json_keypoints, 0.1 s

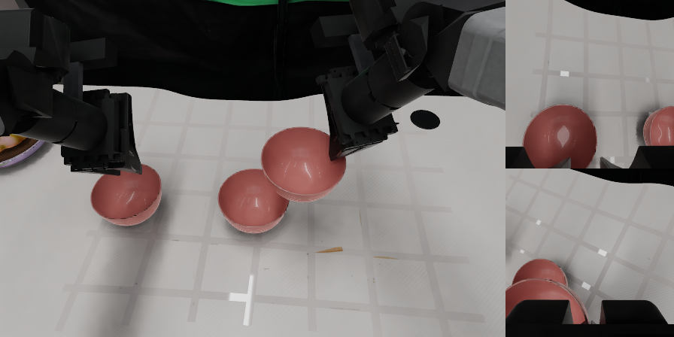R 408 -87 148, 44 30 -84, 35 -92 -15, 3. L 405 220 132, 54 -18 -82, -9 -98 15, 33. Camera 65 20 535, 64 2 -77, -1 -100 -4
{"right": {"points": [355.3, -123.2, 249.5, 404.4, -76.3, 150.0, 412.5, -97.4, 146.6]}, "left": {"points": [339.8, 241.6, 230.1, 402.4, 194.2, 135.6, 407.1, 246.5, 127.4]}}

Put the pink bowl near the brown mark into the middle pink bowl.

{"right": {"points": [375.4, -89.8, 242.7, 418.9, -41.5, 141.3, 426.9, -59.6, 138.1]}, "left": {"points": [326.7, 268.1, 227.2, 393.0, 225.1, 132.5, 393.3, 281.2, 124.2]}}
